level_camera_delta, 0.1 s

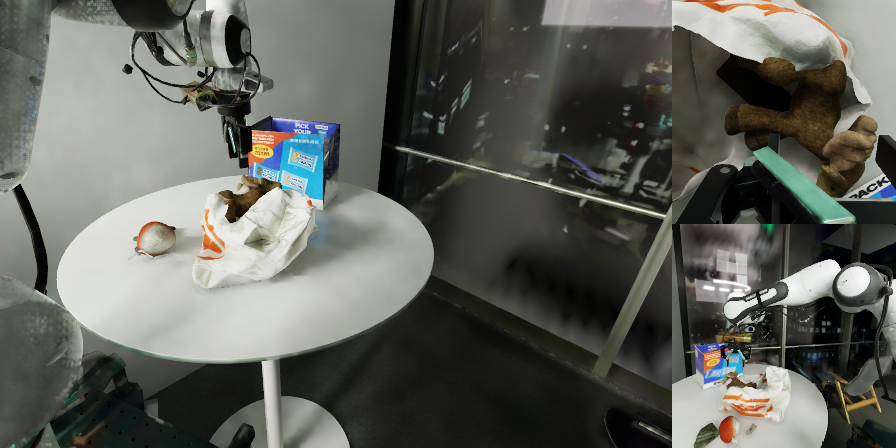R -228 270 875, -1 100 5, -53 -5 85, 72. Camera 460, 2 44 90, 100 -4 0

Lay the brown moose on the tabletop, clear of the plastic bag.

R497530488520498506499
